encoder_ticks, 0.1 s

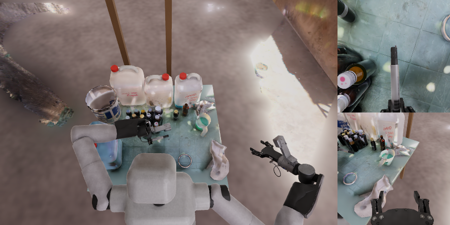R joints -74 48 83 -97 47 19 73, 264 -522 300, 70 42 -58, 51 -86 -2, 70. L joints -96 29 121 -102 -87 57 3, 392 89 86, 12 -3 -99, -95 -30 -10, 19. Camera -81 -38 1298, 49 0 -87, -1 -100 -1
1211,2596,2989,947,2578,2266,2873,70,955,2382,3424,883,1063,2698,2079,19

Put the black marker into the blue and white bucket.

1211,2596,2989,947,2578,2266,2873,70,857,2332,3514,901,1175,2662,1921,0
